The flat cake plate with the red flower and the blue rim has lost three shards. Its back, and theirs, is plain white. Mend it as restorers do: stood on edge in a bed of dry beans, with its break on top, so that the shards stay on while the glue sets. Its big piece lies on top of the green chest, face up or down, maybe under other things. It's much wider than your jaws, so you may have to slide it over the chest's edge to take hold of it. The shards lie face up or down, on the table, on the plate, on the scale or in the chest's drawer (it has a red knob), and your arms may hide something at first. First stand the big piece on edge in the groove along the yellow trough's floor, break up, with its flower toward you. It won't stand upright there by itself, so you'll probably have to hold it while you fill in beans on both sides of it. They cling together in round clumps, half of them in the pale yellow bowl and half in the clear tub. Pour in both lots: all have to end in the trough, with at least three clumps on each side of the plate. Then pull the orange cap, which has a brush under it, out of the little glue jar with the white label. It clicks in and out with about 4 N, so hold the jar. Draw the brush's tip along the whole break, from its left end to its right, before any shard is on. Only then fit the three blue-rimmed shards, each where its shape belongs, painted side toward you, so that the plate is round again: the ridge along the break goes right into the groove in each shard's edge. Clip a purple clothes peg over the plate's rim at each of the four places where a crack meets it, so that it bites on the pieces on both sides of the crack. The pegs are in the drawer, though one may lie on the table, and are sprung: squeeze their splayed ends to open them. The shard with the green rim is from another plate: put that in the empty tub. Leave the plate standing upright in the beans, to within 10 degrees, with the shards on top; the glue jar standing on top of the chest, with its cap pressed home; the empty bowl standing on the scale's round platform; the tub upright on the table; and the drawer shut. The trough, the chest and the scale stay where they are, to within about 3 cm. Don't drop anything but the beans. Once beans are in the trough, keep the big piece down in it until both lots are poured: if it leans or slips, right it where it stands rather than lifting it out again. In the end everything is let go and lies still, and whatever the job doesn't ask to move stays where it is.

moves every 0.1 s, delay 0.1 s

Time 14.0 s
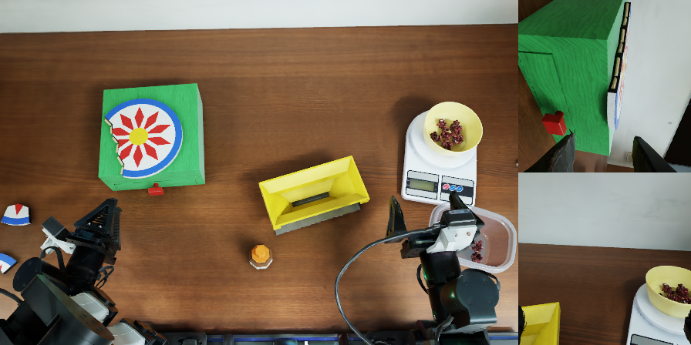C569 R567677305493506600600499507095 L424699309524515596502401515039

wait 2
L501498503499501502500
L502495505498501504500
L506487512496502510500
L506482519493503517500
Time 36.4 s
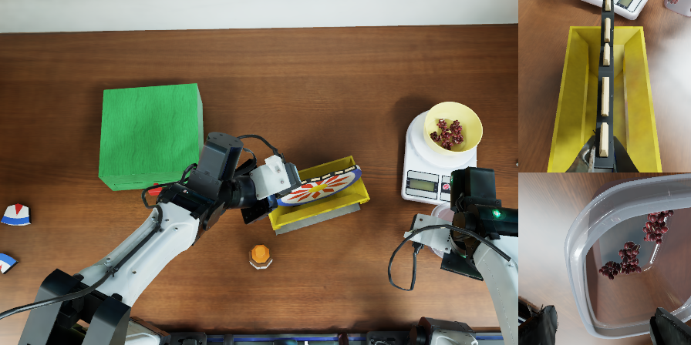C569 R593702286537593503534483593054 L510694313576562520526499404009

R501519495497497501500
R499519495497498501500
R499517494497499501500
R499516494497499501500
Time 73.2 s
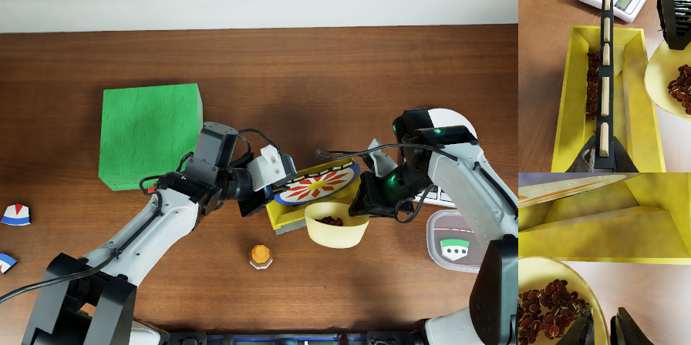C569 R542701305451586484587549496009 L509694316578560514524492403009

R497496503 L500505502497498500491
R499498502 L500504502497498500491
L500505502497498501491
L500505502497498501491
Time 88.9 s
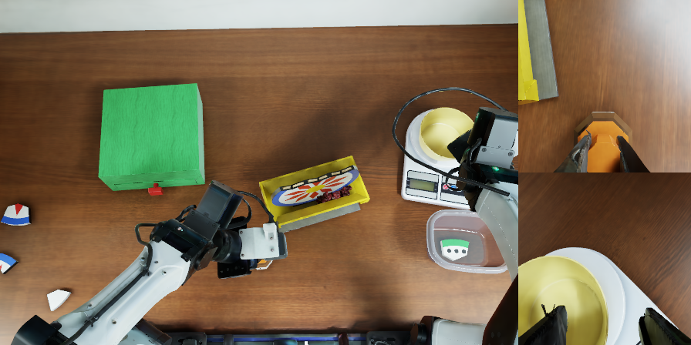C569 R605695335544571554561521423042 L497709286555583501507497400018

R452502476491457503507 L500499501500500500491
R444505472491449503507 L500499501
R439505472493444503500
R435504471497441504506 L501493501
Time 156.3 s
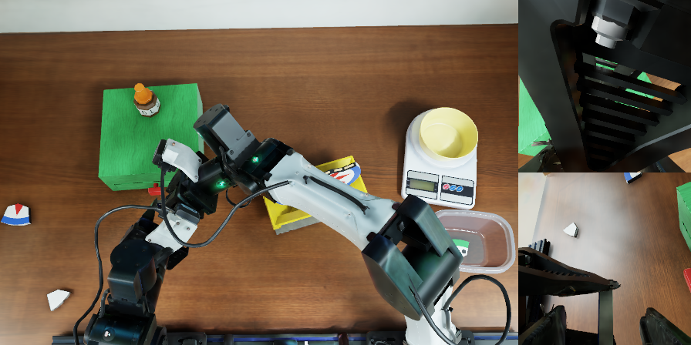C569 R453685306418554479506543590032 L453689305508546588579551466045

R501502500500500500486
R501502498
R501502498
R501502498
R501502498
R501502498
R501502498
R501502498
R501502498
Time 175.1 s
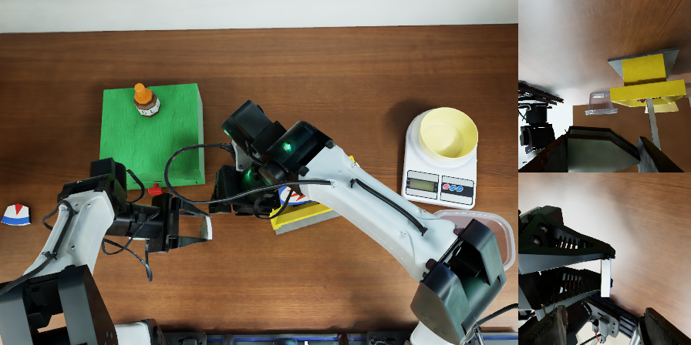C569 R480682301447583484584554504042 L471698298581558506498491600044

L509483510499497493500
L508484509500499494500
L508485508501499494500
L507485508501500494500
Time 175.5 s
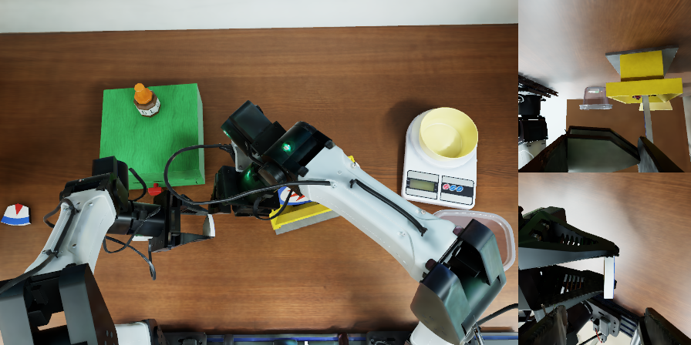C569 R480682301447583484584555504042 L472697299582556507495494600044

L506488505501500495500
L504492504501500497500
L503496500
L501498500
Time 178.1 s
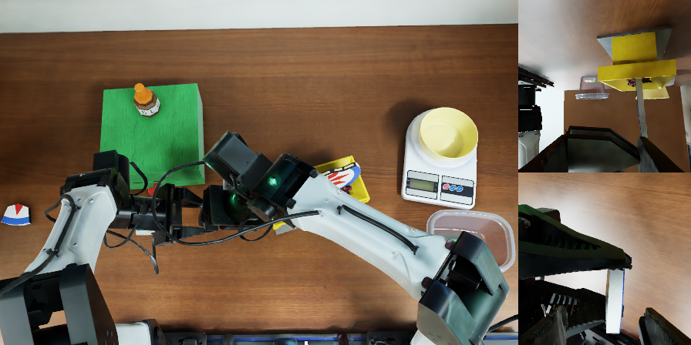C569 R475688298449586497586551508042 L474693301585552508495493600044

R500510501
R500505501
hold
hold
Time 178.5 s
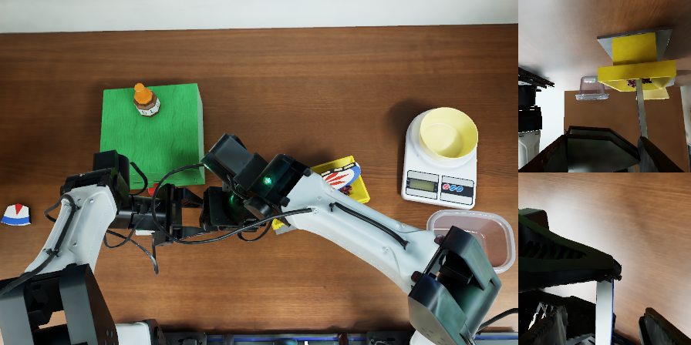C569 R475691298451587495587549507042 L474693301585552508495493600044

hold
R500500501500501500464
R500500501500501500464
R500500501500500500486
hold
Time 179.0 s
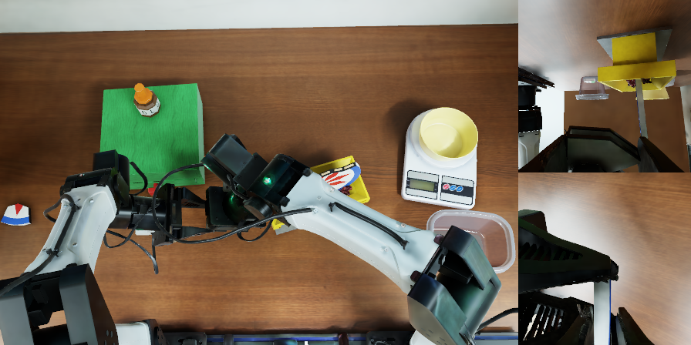C569 R475691298451587495587549506009 L474693301585552508495493600044

hold
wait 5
L500500500500500500519
L500500500500500500519
L500500500500500500511
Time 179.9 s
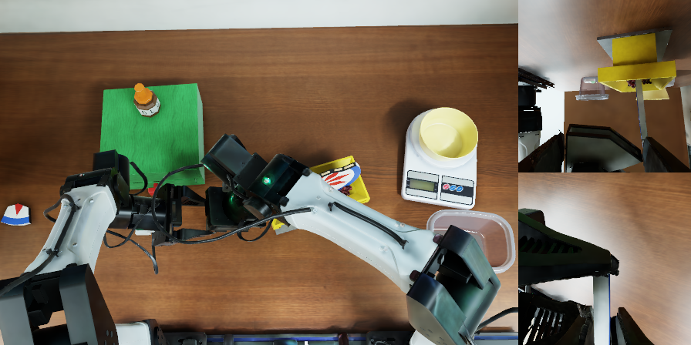C569 R475692298452587495587549508009 L474693301585553508495493600057

R499497500
R499496500
R500497501
R500497501 L495496499501498499500
R500497500 L489493499502496499500
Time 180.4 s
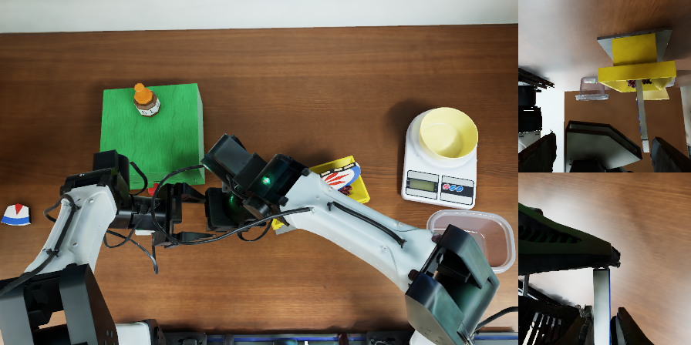C569 R475692298452587494587549509009 L474693301585553508495494600063

R499497500 L476487499505495500500
R499497500 L464482501509495502500
R504491503499504500500 L446492508522505511500
R509485505498506499500 L433505512533515521500
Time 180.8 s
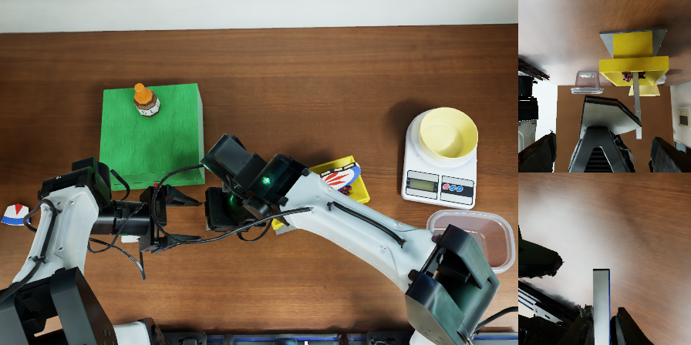C569 R475692298452587494587548507009 L466689299584552513488494599063

R522468509494513497500 L424518512537524529500
R533453516492520497500 L421525507535530533500
R544446525490528497500 L420526504531533535506
R549445528489532497500 L419525503528535535506
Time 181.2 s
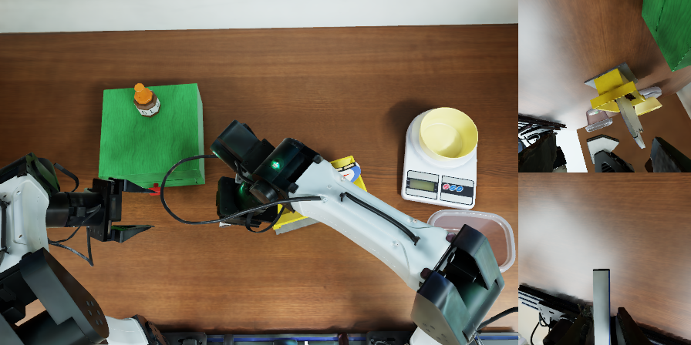C569 R484686300458590491591541490009 L443690305572567521510460591064

R557455529486537497500 L418525502523537535505
R561466529484540496500 L417525503520538536500
R564472528482542495500 L416526503516539536507
R564473527482542496500 L416525502512539535506
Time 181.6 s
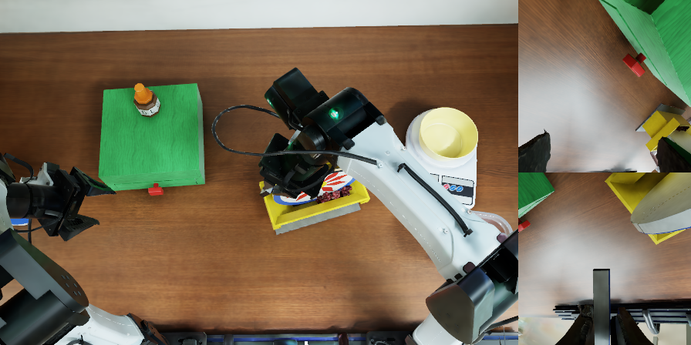C569 R504673310462592492580529448009 L418696309552583520553450568072

R561484527482542496500 L415525502507539534500
R560499527480541496500 L415524501503539533500
R554519524479537496500 L414524500498539532500
R550532522480534497500 L414523499495539531500
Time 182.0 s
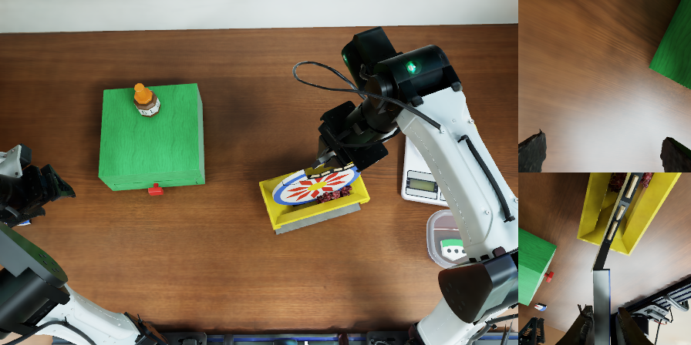C569 R526667319462592493548513413009 L393701313528595516587468537076

R531526511485522498500 L420525498492536527500
R514519500489512499500 L427526496489533524500
R502517496494504499500 L451526493490522516500
R500521495495501500500 L471525491492513509500
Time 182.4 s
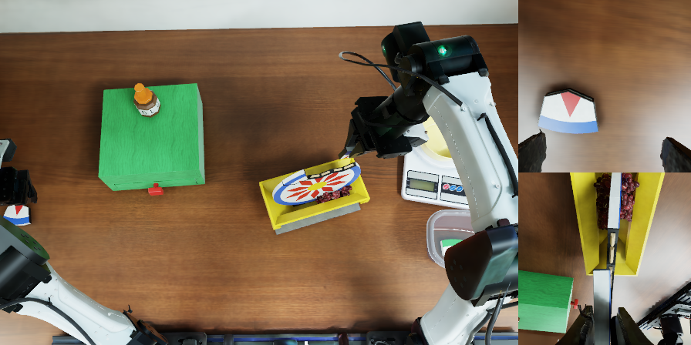C569 R536673324461592491526502403009 L371708316505600507600494505076

R501523494495501499500 L484518490495506504500
R501522493496500499500 L488513492497503502500
R501516493496500499500 L491511492497501501500
R501510492496500499500 L492511492497500501500
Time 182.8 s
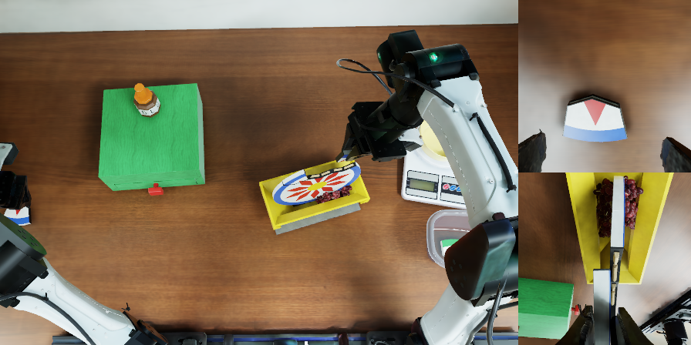C569 R536679324461592490525500403009 L368711315501600504600499497076

R501506493 L492511492
R501506493 L492511493
R501506493 L495510493
R501506493 L497506495
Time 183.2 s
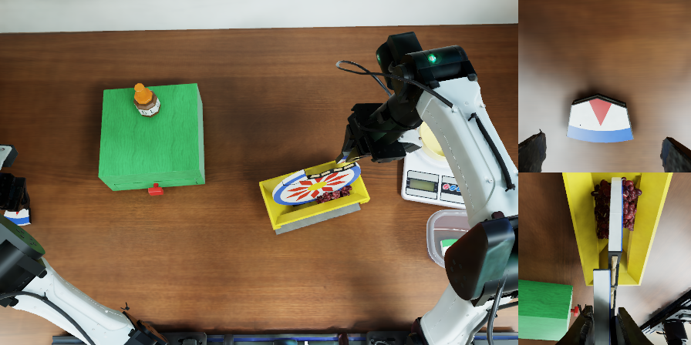C569 R536679324461592490525500403009 L366712315500600503600500497076

R501504495 L499503498
R501502497 L500502498
R500501498 L501502499
L501502499
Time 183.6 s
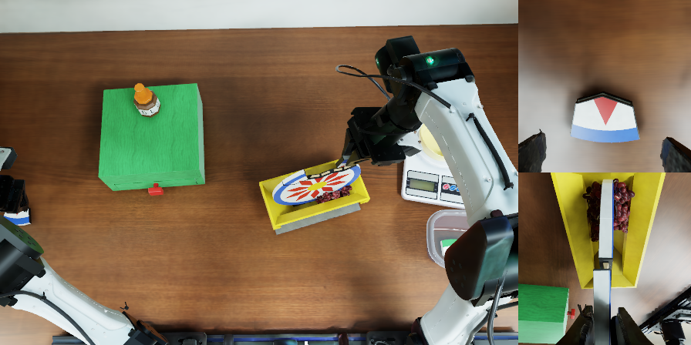C569 R536680323462591488525497403009 L365713314500600502600500497076

L502502499
L502502499
L502502499
L502501499
hold
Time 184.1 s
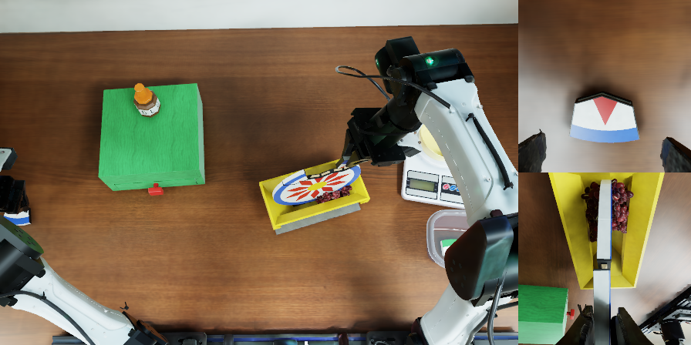C569 R536680323462591487525497403009 L366713314500600502600500497076

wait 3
R500497500
R500495500
R500495501
R500495501
R500495502
R500495502
R498495501502500499500
R496496501502500498500
R495496500503500497500
R496496500503500496500
R499496501503500497500
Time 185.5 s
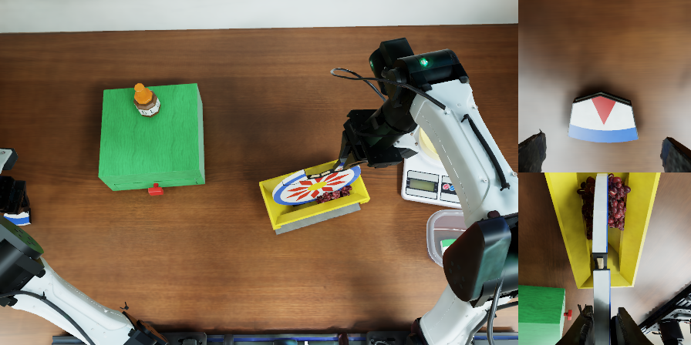C569 R535680322463592486526496403009 L366713314500600501600500497076

R501496502503500498500
R502497503503501499500
R501498503
R501499502
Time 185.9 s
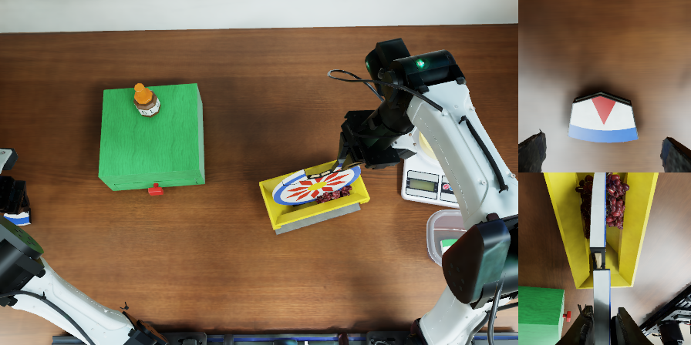C569 R534680321464592487525496403009 L366713313500600501600500497076

R501502501
R501503500
R501502500
R501502500
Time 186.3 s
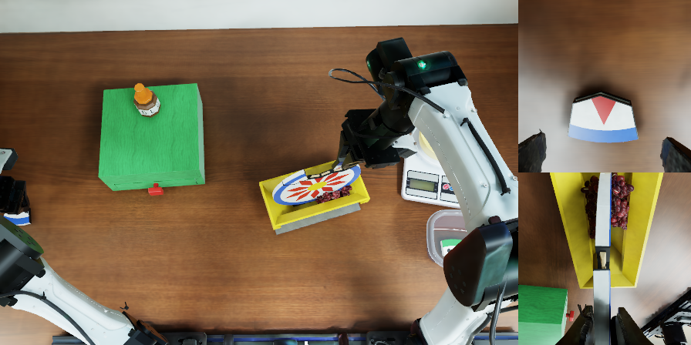C569 R534680322464593489525498403009 L366713313500600501600500497076

R501502500
hold
hold
hold
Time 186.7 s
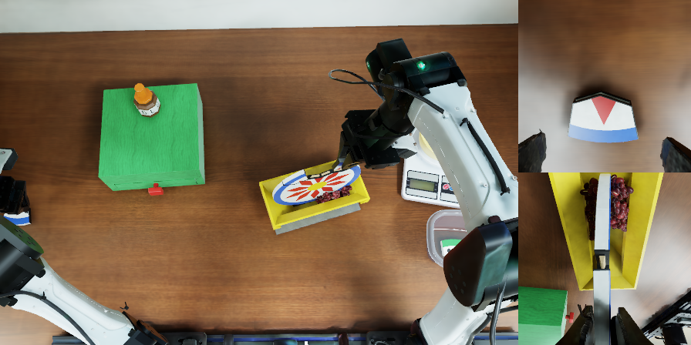C569 R535680322464593489525498403009 L366713313500600501600500497076

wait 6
R500501500499499500500
R500503500
R500504500
R500505500498499499500
R500506500
R500507500497499499500
R500508500497499499500
R500509501497498499500
R499511501496498499500
R499512501496498499500
R499512501496498499500
R500511501496499499500
R500511501496499499500
R500511501496499499500
R500511501496498499500
R500508501497499499500
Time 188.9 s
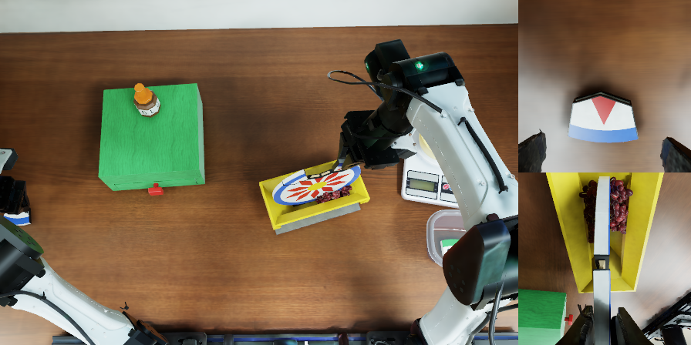C569 R535682322465593487525496403009 L366713313500600501600500497076

R500503501
hold
hold
R500501501500499500522 L499505500499501500500
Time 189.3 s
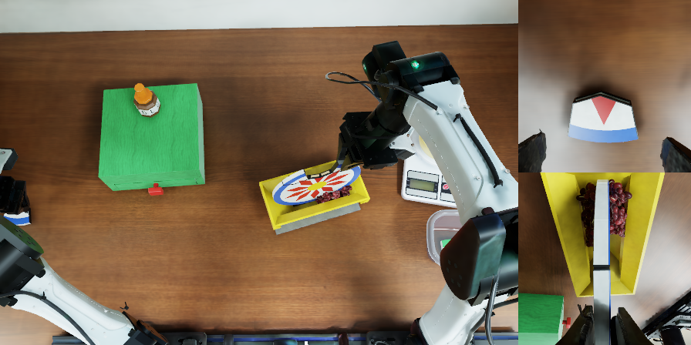C569 R535683322465593485526494404009 L366713313500600501600500497076

R500501501500499500522 L499510499
R500500501501500500512 L498517499497501499500
R499497501 L499523498496502498500
R500493501503501500500 L499526498496502497500
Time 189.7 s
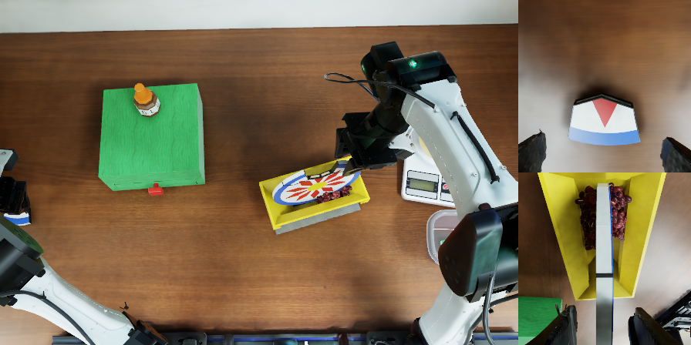C569 R535684322466593484526493404029 L366715313500600501600500497076

R501490501504501499500 L499525499497502497500
R504483502507502499500 L499520499498501498500
R505478503509503499500 L498517500500501498500
R506474503511503499500 L499514499
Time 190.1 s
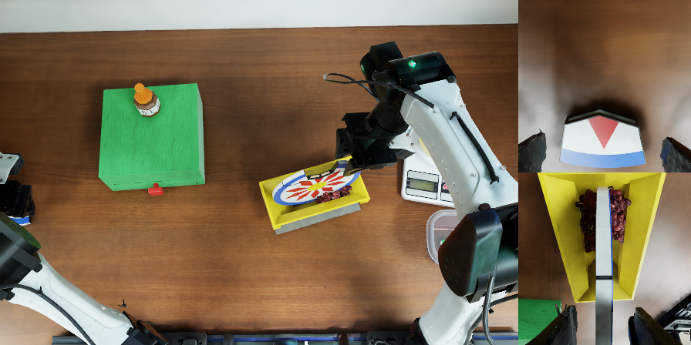C569 R535684322468593485527494404029 L365720313502600499600498496076

R505475503509504499500 L500513498
R505478503507503500500 L501511497
R504480503505503500500 L501510498
R505480502504503500500 L500510498
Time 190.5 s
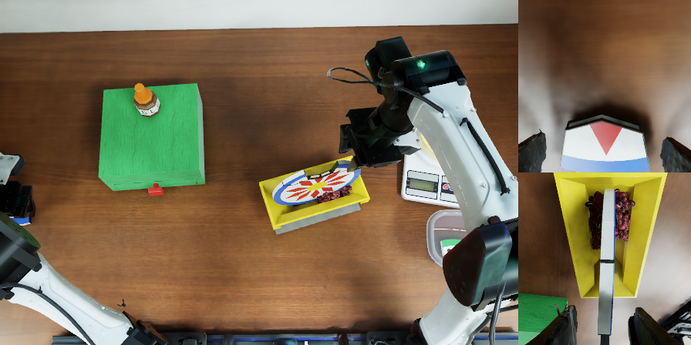C569 R536680323469595490526499403029 L365721313502600499600498496076

R505480502504503501500 L500509498
R506481503504503501500 L500508498
R505483502504503501500 L501504499
R505486502504502501500
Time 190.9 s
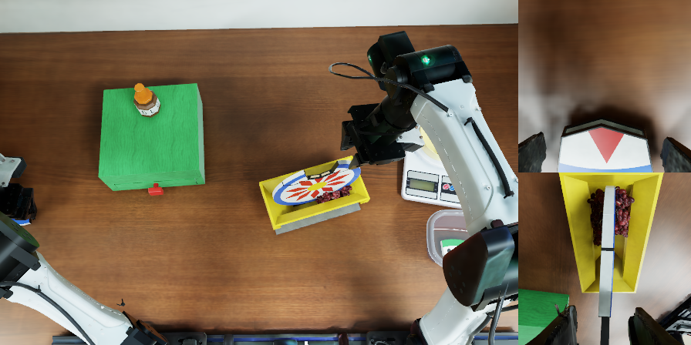C569 R536677323469595492526500403029 L365724313503600498600497496076

R505489501503502501500
R505489501503502501500
R505489501503503501500
R505489501503503501500
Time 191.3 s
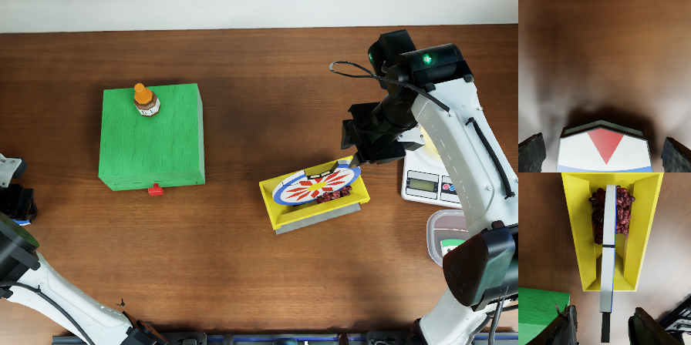C569 R537676323469595492526500403029 L365724312503600498600497495076

R504490501503502500500
R502491500
R501495500
hold
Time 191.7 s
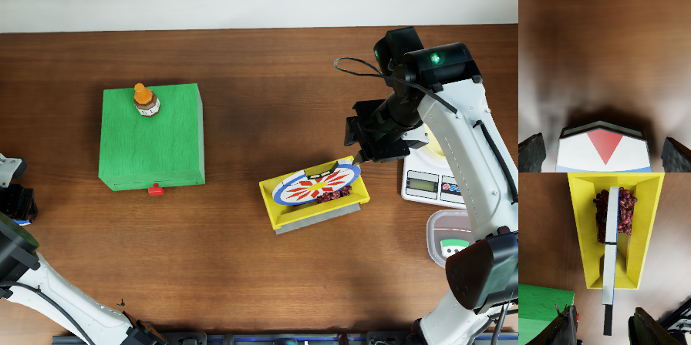C569 R537674324469595495525503403029 L365724313503600498600497495076

hold
hold
hold
R490495499504494500500 L500500501500500500474
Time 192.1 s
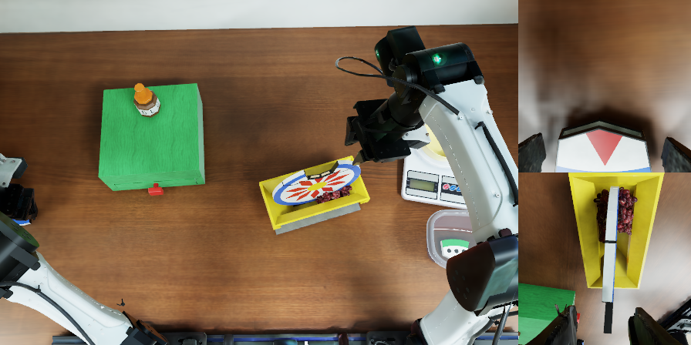C569 R538673323469595495524503403029 L365724313503600498600496495076

R480489498508488499500 L499500501500500500474
R459480496518475498507 L499500501500500500488
R440474493526463498507 L499500501500500500494
R431480492531456498509 L499500501500500500494
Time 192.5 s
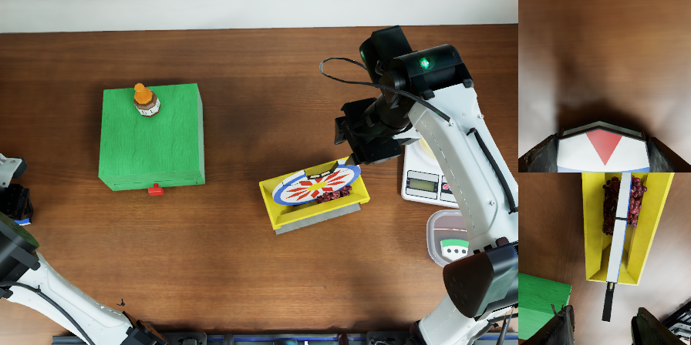C569 R530670323470596500537512408034 L365724313504600498600496495056

R431489492533455497506 L499500501500500500494
R433499491533455495500 L499494501501500501504
R435508487531456493500 L499488501
R436512487531457491500 L500473501502500502500
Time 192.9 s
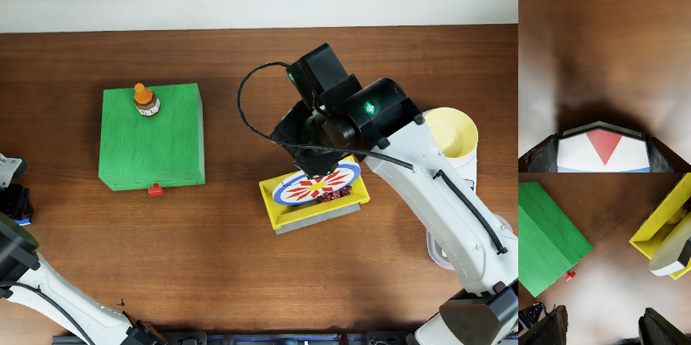C569 R505663322463590523571544445041 L365724313504600498600496495056

R437512487533458491500 L500459501503499503500
R437511488534460491500 L518449506511487498500
R438512487534461491500 L533441513519476496500
R442514488532465491500 L553441514522465488500
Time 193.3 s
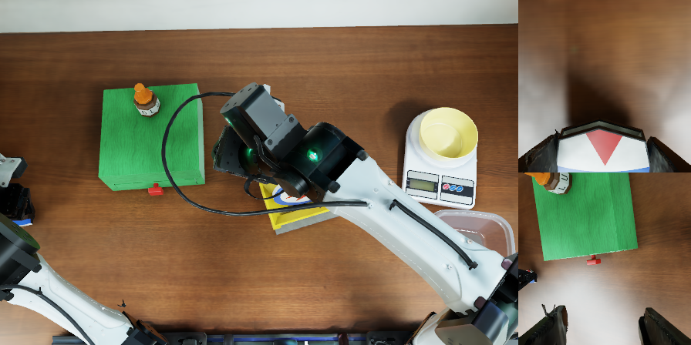C569 R481662319450578538584555498041 L369719312508600500600492500056

R446521489530469490500 L567449514522459480500
R455529492524475489500 L572456516519457473500
R463533492519479488500 L576458518517458467500
R474532494514484489500 L577456519514460464500
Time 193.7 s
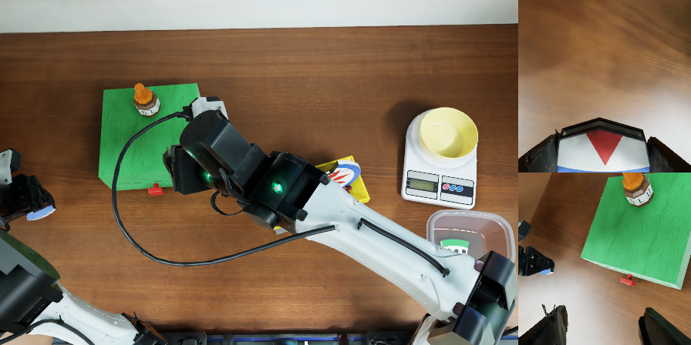C569 R463658317438564546578549538041 L388705313521595524589471535056

R480529494510488491500 L578455518511461460500
R487528494505492492500 L578454517507464457500
R491528494502494493500 L579454516504466454500
R493528495501496493500 L578454514499470452500
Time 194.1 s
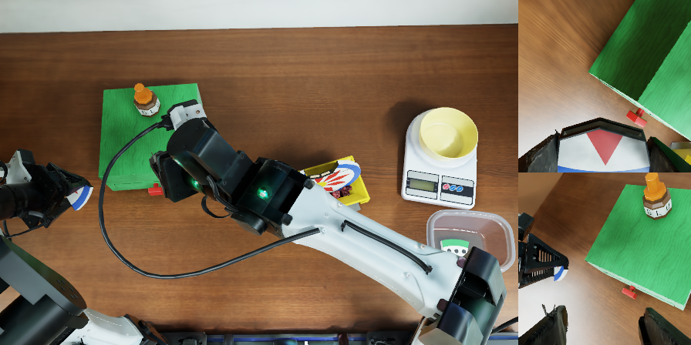C569 R459659317436561547576541550041 L411695317542580543554440559056

R493528495500496494500 L578454512496473450500
R493528495499497494500 L571457511493478452500
R493528494499497494500 L566459508491482453500
R495524495499497495500 L555464505490487460500
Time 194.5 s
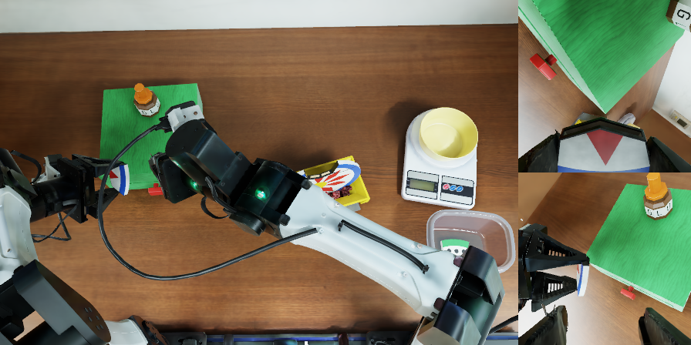C569 R458661317436561547576539552041 L432685321561558554507428569056

R497514497500498497500 L547468501489491465500
R499503500 L535474499491494473500
L526480498493496480500
L518485497496498487500
